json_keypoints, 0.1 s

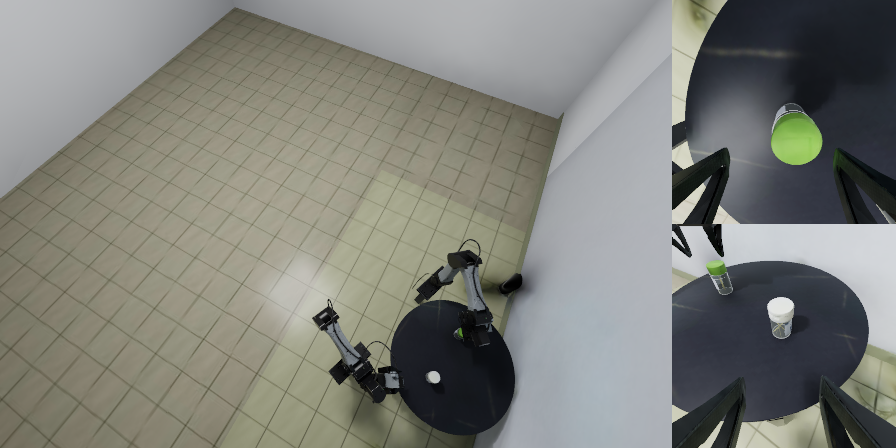R 195 -199 528, 54 70 -46, 79 -61 1, 60. L 246 204 507, 12 14 -98, 77 -64 0, 85. Camera 40 -434 2056, -36 30 -88, 65 76 0
{"right": {"points": [129.6, -283.5, 582.8, 162.8, -174.6, 527.5, 226.5, -223.3, 528.0]}, "left": {"points": [232.5, 187.4, 625.0, 286.9, 170.3, 507.0, 205.9, 237.1, 506.7]}}

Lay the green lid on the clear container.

{"right": {"points": [129.8, -283.6, 583.0, 162.8, -174.6, 527.7, 226.8, -223.4, 528.2]}, "left": {"points": [196.5, 202.1, 646.7, 263.6, 178.6, 536.6, 183.1, 245.3, 523.7]}}
